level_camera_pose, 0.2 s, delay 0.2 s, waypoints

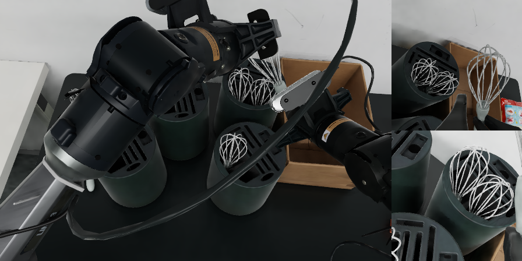R 172 485 313, -23 59 77, 83 -29 48, 9. L 61 329 312, 46 59 66, 82 -56 -7, 74. Camera 800, 0 88 47, 100 0 0
R543621328477559577583471548009 L515582328546559566582444493074

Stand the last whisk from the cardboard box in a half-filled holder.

R542620328476559577583471547003
